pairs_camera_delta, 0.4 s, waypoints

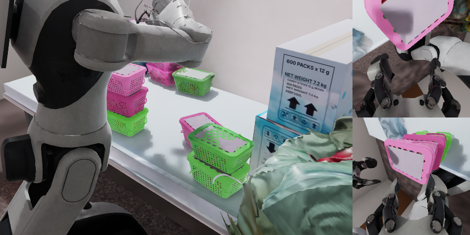R -148 -254 1426, -49 54 69, 67 74 -11, 59. L -343 -279 1478, 27 96 11, 40 -1 -92, 81. Camera 833, -1 -87 -49

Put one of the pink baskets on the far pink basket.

R: position x=-1 y=+12 z=+8 rotation rx=+0.1 ry=+0.0 rz=-0.1 grip=-1 | L: position x=-1 y=+12 z=+8 rotation rx=-0.1 ry=-0.2 rz=+0.0 grip=-1
